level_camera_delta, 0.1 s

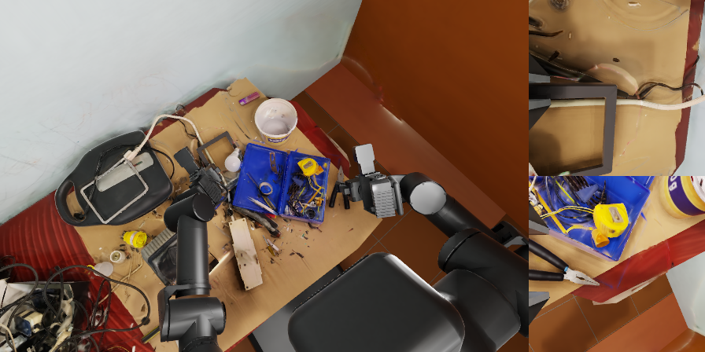R 262 896 262, -10 90 43, 97 0 24, 55. L -194 992 338, -12 81 58, 83 -24 51, 17. Camera 1033, 0 95 30, 100 0 0

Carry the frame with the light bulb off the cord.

R500500500500500500501 L496500505500500500483
